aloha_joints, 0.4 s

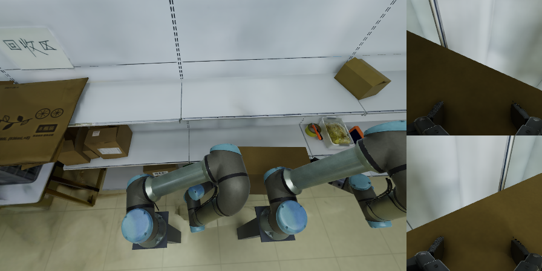R joints -1 -58 125 -101 -50 -223, 306 -566 742, 66 63 -41, -55 2 -84, 88. L joints 7 -24 138 -267 -61 53, 323 -136 739, 59 -71 -39, 54 -2 84, 88. Camera -87 43 1757, 53 -2 -85, -5 -100 -1
[0.128, -0.421, 2.412, -4.667, -1.070, 0.923, 1.00, -0.011, -1.004, 2.184, -1.760, -0.866, -3.892, 1.00]

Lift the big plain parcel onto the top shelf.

[0.126, -0.514, 2.465, -4.634, -1.071, 0.921, 1.00, 0.004, -1.077, 2.185, -1.682, -0.864, -3.889, 1.00]
